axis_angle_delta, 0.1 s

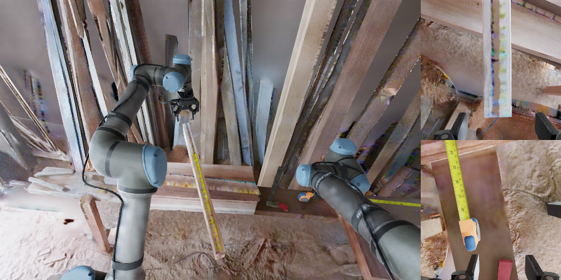R 472 -476 227, -3 -6 -100, -98 19 2, 52. L 745 175 368, -11 0 -99, -35 93 4, 73. Camera -80 -13 1085, 69 4 -72, 9 -100 3

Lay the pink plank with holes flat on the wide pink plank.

right position: -3.9 6.0 2.5; rotation: -0.11 0.13 -0.99 8.2
left position: 0.0 0.0 0.0; rotation: 0.72 0.32 0.61 0.1; gripper: 7.3
